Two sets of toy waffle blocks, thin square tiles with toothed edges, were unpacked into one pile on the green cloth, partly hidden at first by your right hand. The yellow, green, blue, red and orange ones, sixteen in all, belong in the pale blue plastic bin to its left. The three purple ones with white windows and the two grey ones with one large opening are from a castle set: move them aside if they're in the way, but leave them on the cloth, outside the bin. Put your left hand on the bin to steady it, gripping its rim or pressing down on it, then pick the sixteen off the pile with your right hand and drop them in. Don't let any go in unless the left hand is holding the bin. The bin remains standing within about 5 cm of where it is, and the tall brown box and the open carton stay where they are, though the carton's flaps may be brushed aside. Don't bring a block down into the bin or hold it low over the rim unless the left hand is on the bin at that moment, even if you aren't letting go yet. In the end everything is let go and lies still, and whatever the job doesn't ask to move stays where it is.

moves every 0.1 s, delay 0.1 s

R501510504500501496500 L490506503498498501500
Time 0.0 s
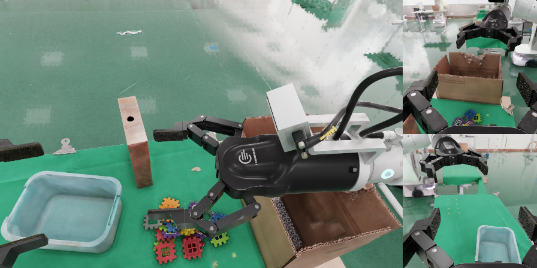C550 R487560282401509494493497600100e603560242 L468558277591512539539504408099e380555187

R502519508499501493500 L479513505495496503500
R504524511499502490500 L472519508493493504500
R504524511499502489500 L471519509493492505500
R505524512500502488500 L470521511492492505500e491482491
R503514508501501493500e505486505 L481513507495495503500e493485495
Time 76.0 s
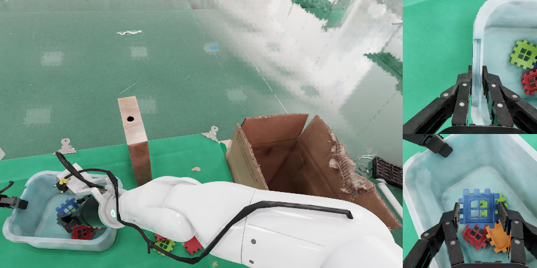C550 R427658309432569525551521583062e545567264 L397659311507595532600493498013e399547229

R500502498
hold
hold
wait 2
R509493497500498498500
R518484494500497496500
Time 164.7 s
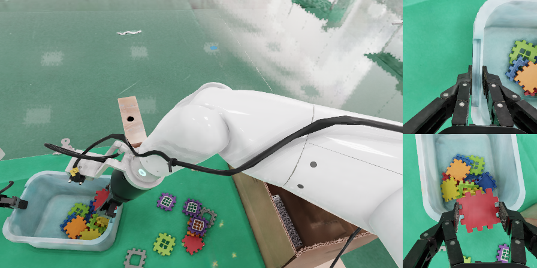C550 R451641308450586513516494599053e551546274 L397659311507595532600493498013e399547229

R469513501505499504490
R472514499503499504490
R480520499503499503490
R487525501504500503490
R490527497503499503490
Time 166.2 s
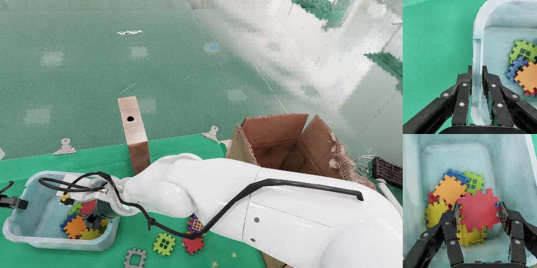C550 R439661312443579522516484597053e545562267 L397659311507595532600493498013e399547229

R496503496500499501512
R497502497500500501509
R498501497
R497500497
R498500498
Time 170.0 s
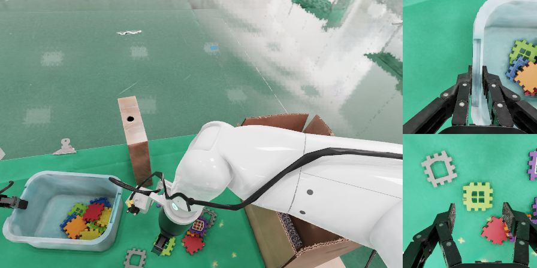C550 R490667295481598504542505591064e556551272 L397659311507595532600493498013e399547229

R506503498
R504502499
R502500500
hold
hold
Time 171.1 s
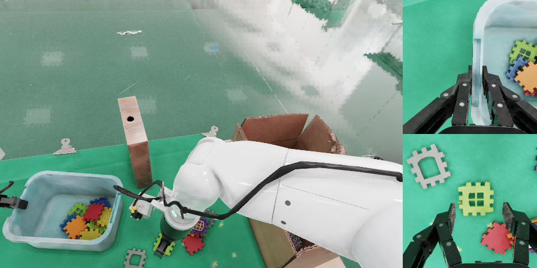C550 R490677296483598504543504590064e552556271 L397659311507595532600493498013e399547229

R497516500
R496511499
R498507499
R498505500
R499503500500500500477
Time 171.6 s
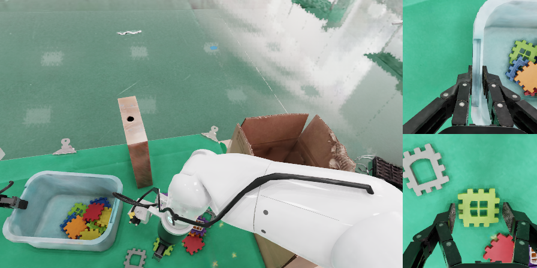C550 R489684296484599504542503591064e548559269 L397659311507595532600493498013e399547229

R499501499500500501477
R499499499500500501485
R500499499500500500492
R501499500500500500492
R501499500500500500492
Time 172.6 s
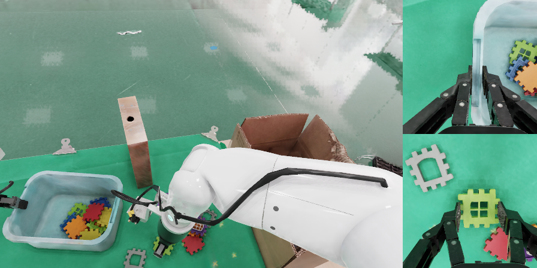C550 R489676295483599504542504591050e550555271 L397659311507595532600493498013e399547229

R494461503
R491467504
R492476504
R494487501
R496494500
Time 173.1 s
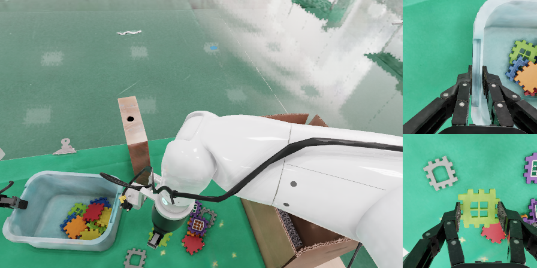C550 R486663296483598504543503590050e550548274 L397659311507595532600493498013e399547229

R499499499
hold
R499499499
R499499499
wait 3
R492489502501499501490
R486479504502497503490
R472466509505495507490
R466461512507494508490
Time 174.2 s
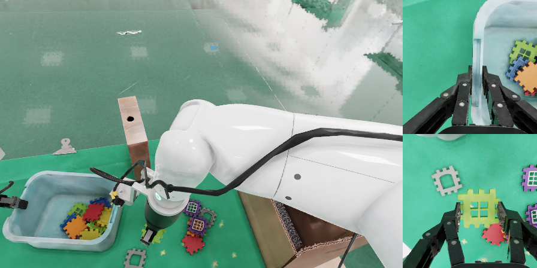C550 R480655297479597506538503592050e550545275 L397659311507595532600493498013e399547229

R458462516509493510490
R453466517509493511490
R458478514507494509490
R463488512507494508490
R465493510506494507490
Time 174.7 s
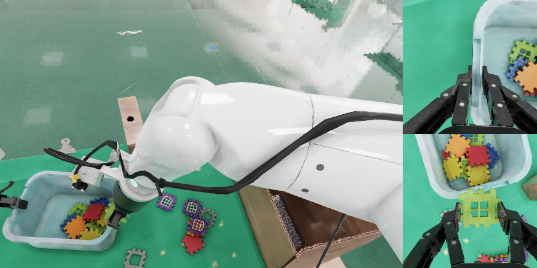C550 R458640304461591516528495596050e549542275 L397659311507595532600493498013e399547229

R477497506504496505490
R477506507504497505490
R473515509505496506490
R469519509505495506490
R482512504502497504490
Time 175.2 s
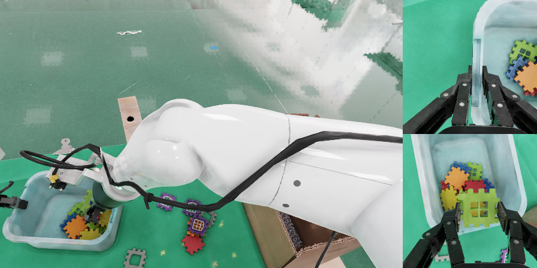C550 R444643308451585520520489597050e547548274 L397659311507595532600493498013e399547229

R489518502502498503490
R490526505503498504490
R493530503503498504490
R494524502502498503490
R497517503502498502490
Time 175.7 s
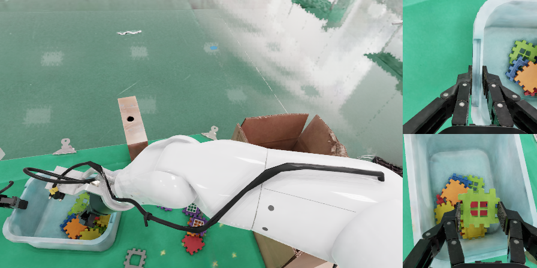C550 R439653310444580521516485598050e546556270 L397659311507595532600493498013e399547229

R498514502
R499513500
R500512500
R499510499
R499509499500500501490
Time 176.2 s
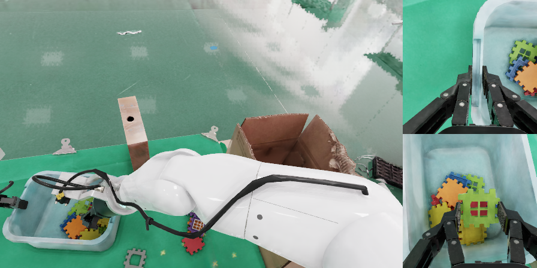C550 R438657311444580522516485597050e545560268 L397659311507595532600493498013e399547229

R500509499
R501510500
R502508501500500500516
R500505499500499500516
R500503499500500500512
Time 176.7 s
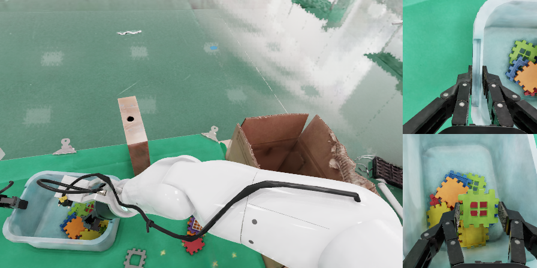C550 R438661311443579522515484598062e545562267 L397659311507595532600493498013e399547229

R501502499
R501502499
R501502500
R502502500
R501502500
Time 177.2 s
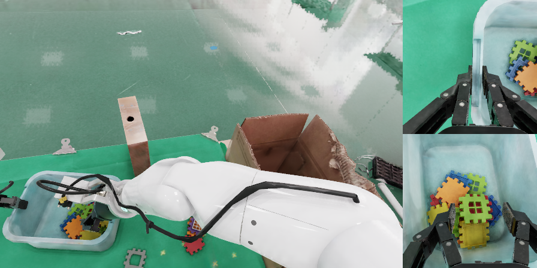C550 R438661310443579522516485598064e545562267 L397659311507595532600493498013e399547229

hold
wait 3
R507492497499500499500
R513483495499500497500
R526471496498501495500
R534464495497502493500
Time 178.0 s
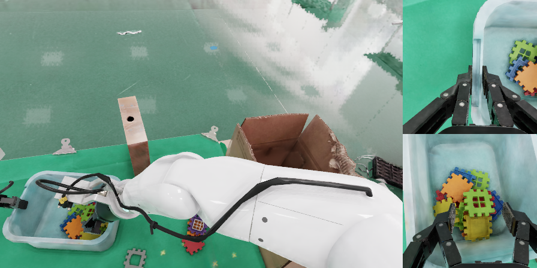C550 R442655307445582519516487598064e548557270 L397659311507595532600493498013e399547229

R543465497496503491500
R546467496496503491500
R544480499496503492500
R540492502496502493500
R538497501496503493500
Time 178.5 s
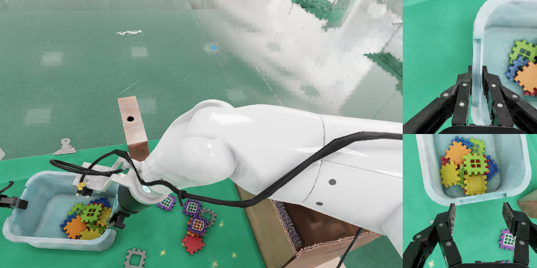C550 R462644304458589515518492598064e556545274 L397659311507595532600493498013e399547229

R537503503496503493500
R536510503496502493500
R537514503495503493500
R522507502497502496500
R520508503498503496500
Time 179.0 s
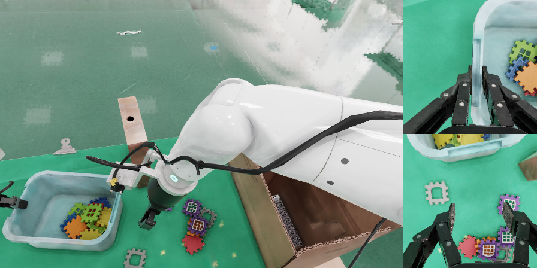C550 R479648305469595510521497598064e558542275 L397659311507595532600493498013e399547229

R526513503497502494500
R533518504496502493500
R518511500497502496500
R519511499497502496500
R525514500496501496500
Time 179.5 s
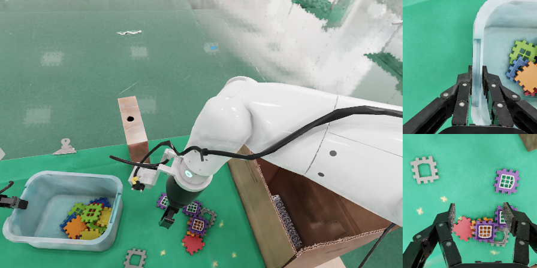C550 R491655307478597506524500597064e558542275 L397659311507595532600493498013e399547229

R534518501496502494500
R520511499498502496500
R518508498498501497500
R520508500498501497500
R524509500498502497500
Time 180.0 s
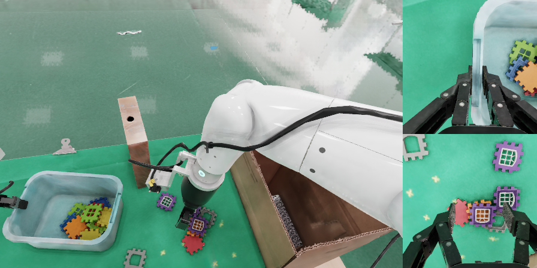C550 R502661308484599503526502597064e558544275 L397659311507595532600493498013e399547229

R519507499498501498500
R516506499498501498500
R509503499
R507502498
R507502498
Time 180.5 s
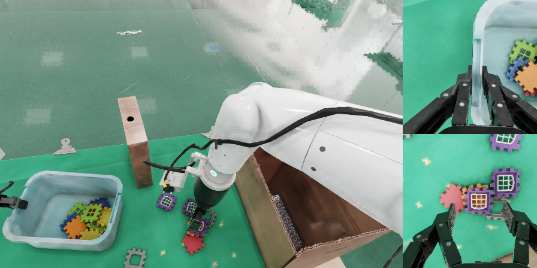C550 R510663308487599500527503596064e559545274 L397659311507595532600493498013e399547229

R509502499
R508502500
R507502500
R507502500
R505501500
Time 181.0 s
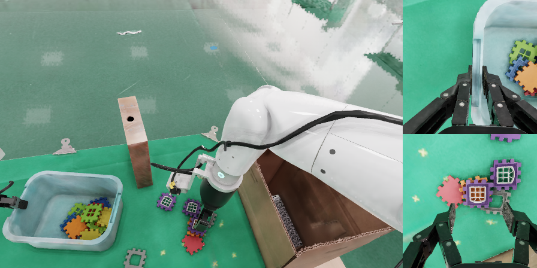C550 R514665308488599500527503596064e562545274 L397659311507595532600493498013e399547229

R502500499
hold
hold
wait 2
R499507500500501499500
R498514501
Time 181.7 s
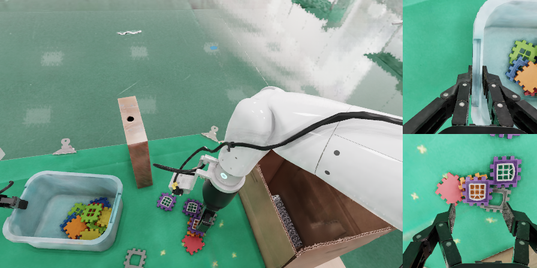C550 R515666308488599500528503596064e561546273 L397659311507595532600493498013e399547229

R498523500501500497500
R498529500501500496500
R496527498501499497500
R496522499
R498516500
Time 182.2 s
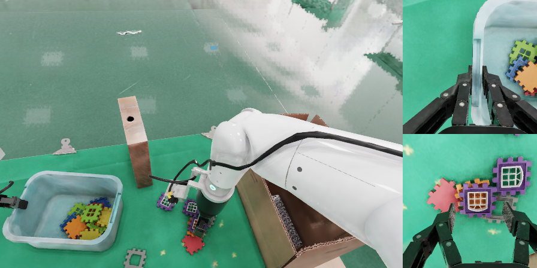C550 R513678308492600502528501596064e555552272 L397659311507595532600493498013e399547229

R500512500
R499507500
R499505500
R498502500500500500477
R498501500500500500477
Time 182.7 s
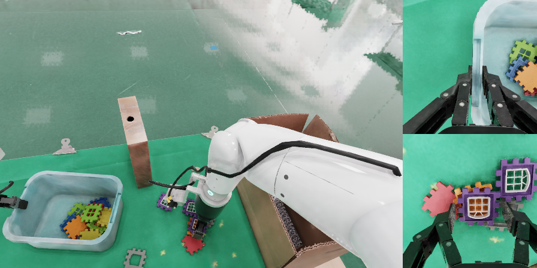C550 R514681308492600502529501596057e553554271 L397659311507595532600493498013e399547229

R499500500500500500484
R499500500500500500492
R499500500500500500492
R499500500500500500492
R500494500
R501488500
R503475502
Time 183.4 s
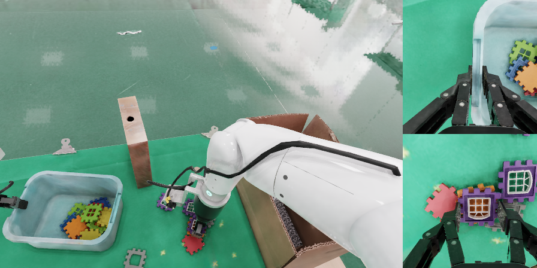C550 R513680307492600501529501596050e554553272 L397659311507595532600493498013e399547229

R504467502
R504468504
R504473503
R502485501
R501494501
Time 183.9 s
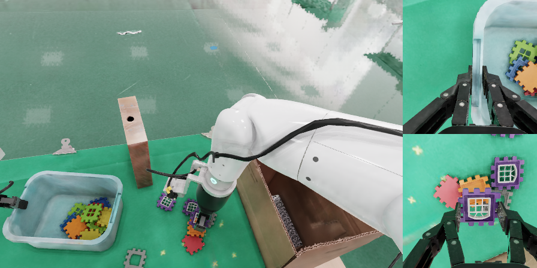C550 R513667308492600502528500596050e559546274 L397659311507595532600493498013e399547229

hold
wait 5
R508501497
R516502493
R527509491501500499490
R533515489
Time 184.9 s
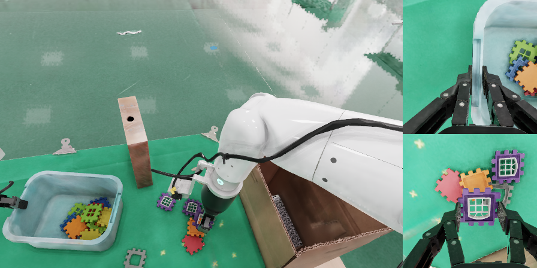C550 R519667305492600502529500596050e564546273 L397659311507595532600493498013e399547229

R528513490
R523516492501500498490
R518519494
R518519492
R514514495
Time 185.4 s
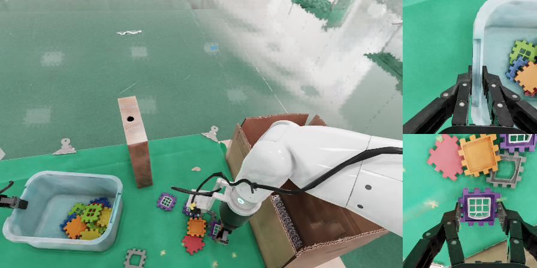C550 R529674301494600503528499596050e573549269 L397659311507595532600493498013e399547229

R509512497
R506512497
R506512498
R506510498
R505507499
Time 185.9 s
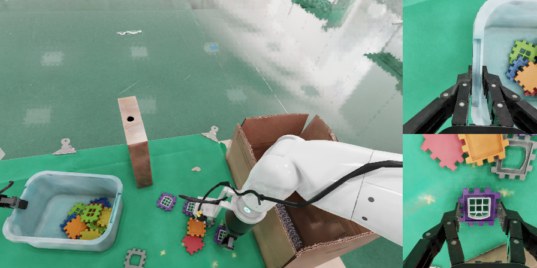C550 R533680300494600503528499596050e575552267 L397659311507595532600493498013e399547229

R504507500
R502509501
R501507500
R499505499
R499505500
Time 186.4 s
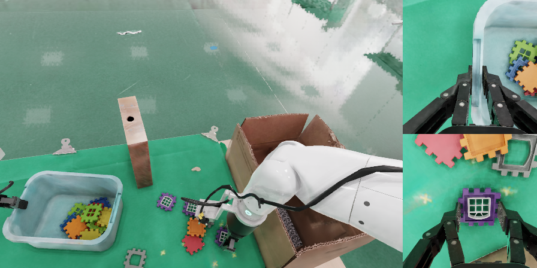C550 R534683300494600503529499596050e575554267 L397659311507595532600493498013e399547229

R500504500501500500516
R500502500501500500516
R500502500500499499512
hold
hold
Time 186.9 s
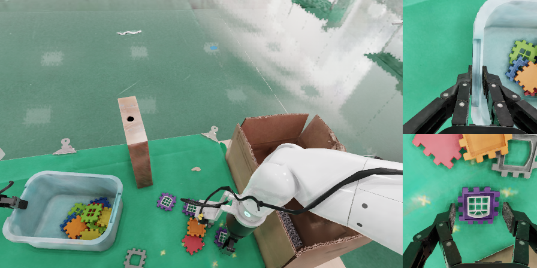C550 R534684300494600504529498596064e575554267 L397659311507595532600493498013e399547229

hold
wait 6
R498497500500504501500
R496494501500508501500
R493490503500512501500
R490488505501516501500
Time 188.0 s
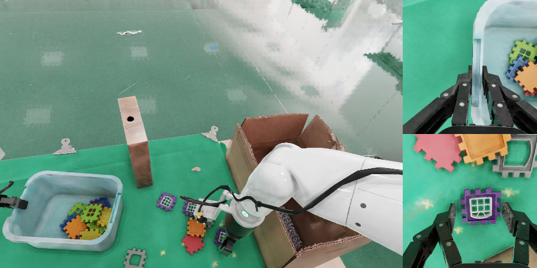C550 R533683299494600504537499593064e574554267 L397659311507595532600493498013e399547229

R487488505501517501500
R488488504500517501500
R489488505500517502500
R489489505501517502500
R491490504501517501500
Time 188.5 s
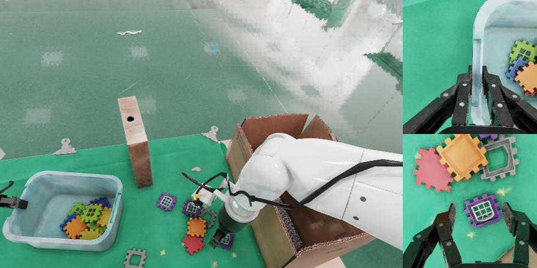C550 R528677302494600506568499573064e572552268 L397659311507595532600493498013e399547229

R490490503500517501500
R489490504500517502500
R489490505501517502500
R490490504501518501500
R489490504501517501500
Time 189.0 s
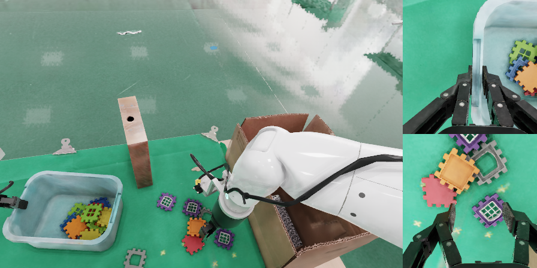C550 R524673304495600508588501547064e570551270 L397659311507595532600493498013e399547229

R488490504500517501500
R489491505500517501500
R487491505501518502500e491502501
R487491505501518502500e491503501
R488494502500514501500
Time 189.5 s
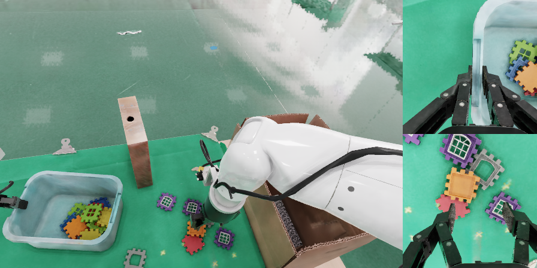C550 R519668307496599511599503515064e566551271 L397659311507595532600493498013e399547229

R489495502500511501500
R490495503500509501500
R493496504500506501500
R493497503500504500500
R493498503500504500500
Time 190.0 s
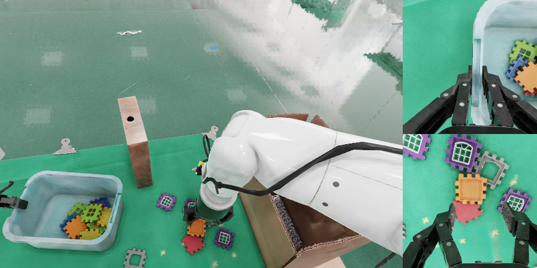C550 R516667308497599510600503500064e562551271 L397659311507595532600493498013e399547229

R491497503501503501500
R493497503
R495498502
R497498502
R499498502
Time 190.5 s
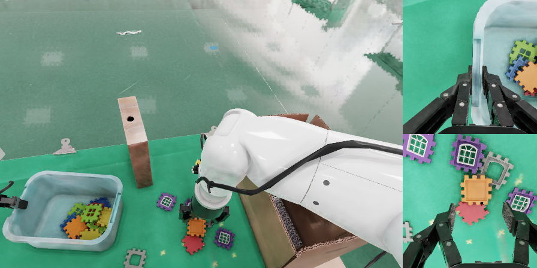C550 R514667308497599511600503498064e560552272 L397659311507595532600493498013e399547229

R499499502
R499499502
R499499502
R499499501
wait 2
R499506502
R499513502500501499500
R500524500501500498500
R498530499
R500529499501500499500
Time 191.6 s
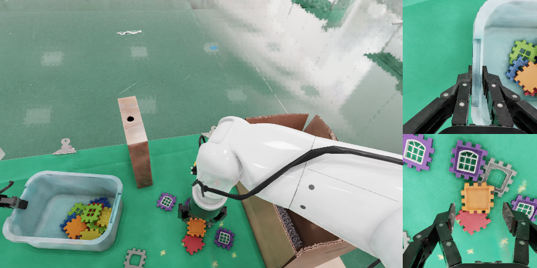C550 R513673310498599513600503497064e557554271 L397659311507595532600493498013e399547229

R500524500
R500517499
R500513498
R500509498
R500507498
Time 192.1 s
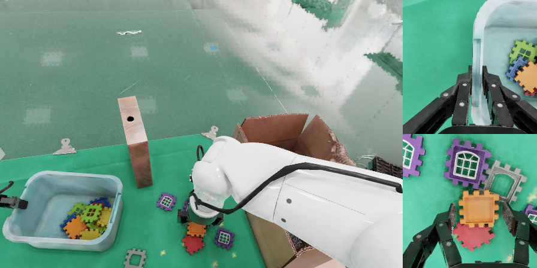C550 R513682311498599514600502497064e554559269 L397659311507595532600493498013e399547229

R500504499499499499477
R500502498499499499477
R499501497500500500485
R500501497500500500492
R502501498500500500492
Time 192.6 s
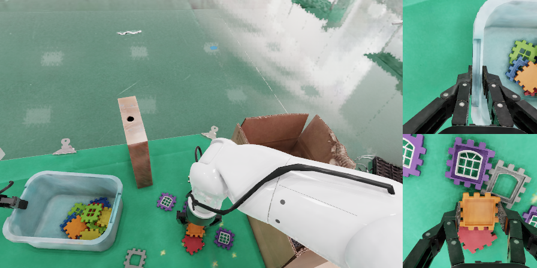C550 R513683311499599514600502497050e553559269 L397659311507595532600493498013e399547229

R502501499500500500492
R501495499
R500490498
R498478499
R496470499
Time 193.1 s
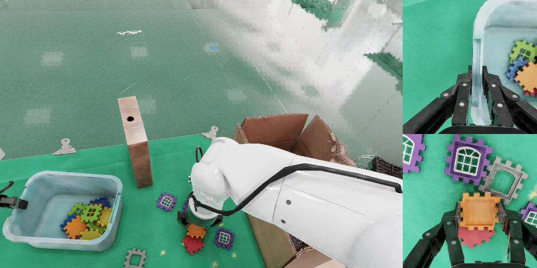C550 R513679309499599513600501497050e554557270 L397659311507595532600493498013e399547229

R492463501
R490461500
R489467501
R489475501
R492487500
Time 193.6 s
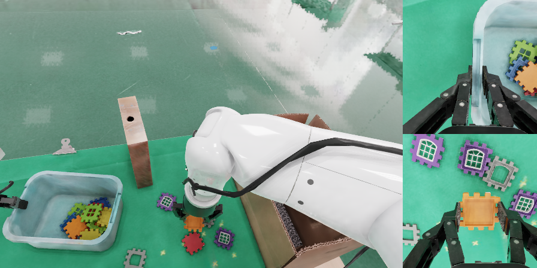C550 R510663309499599514600501497050e555550273 L397659311507595532600493498013e399547229

R495495499
R498499499
R498499499
hold
hold
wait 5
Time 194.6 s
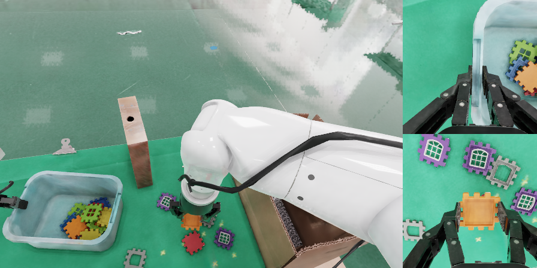C550 R508662309499599514600502497050e554548273 L397659311507595532600493498013e399547229

R491494500500499501490
R481488501501497503490
R465480501503495507490
R457475500504494509490
R460476501505493509490
R466480502505494508490
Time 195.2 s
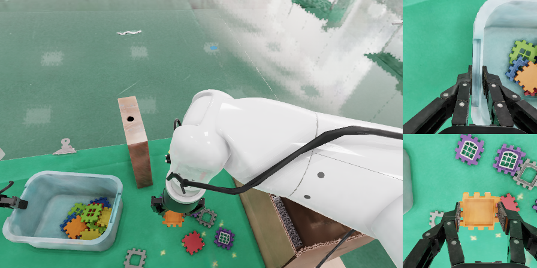C550 R491652308486597518599513507050e554546274 L397659311507595532600493498013e399547229

R470483502504495508490
R482490503502497505490
R481491503502496505490
R473488501502494506490
R465485499502493508490
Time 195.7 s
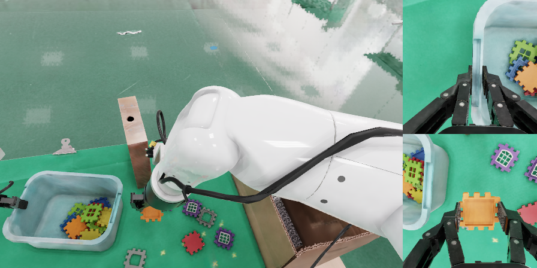C550 R478645309474594520596523516050e555546274 L397659311507595532600493498013e399547229

R478490500501496505490
R477493499502496505490
R470492499502494507490
R462491498502493509490
R478495499501497506490
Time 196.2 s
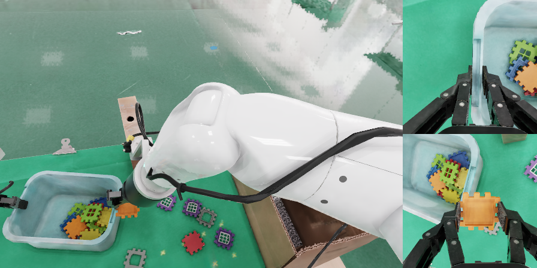C550 R463639308460590520590534526050e554547274 L397659311507595532600493498013e399547229

R478500499502496506490
R469501500504495508490
R464502500505495509490
R478502499503496505490
R478507499503497505490
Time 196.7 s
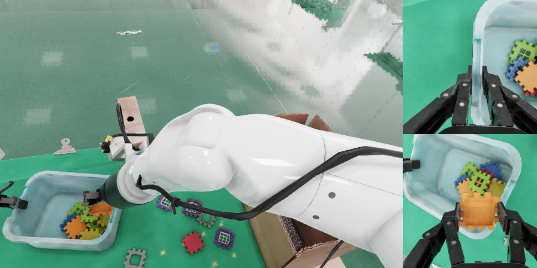C550 R450639308449583521584542535050e554553271 L397659311507595532600493498013e399547229

R471511502505497508490
R466516498506495509490
R471521499505495507490e494520490
R476522500503496505490
R481518501502497504490
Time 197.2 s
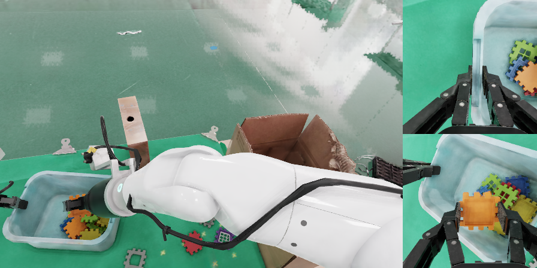C550 R436645309437574525575549545050e552561268 L397659311507595532600493498013e399547229

R483514499501498504490
R488512498
R491511498
R492509499
R493508498500499501490
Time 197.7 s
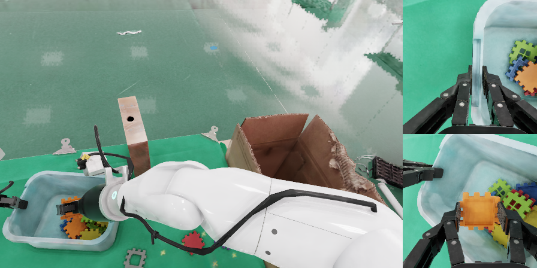C550 R430651310434572524573551546050e548565265 L397659311507595532600493498013e399547229

R495508498
R496508499
R495508499
R495506499
R497505498500499500516
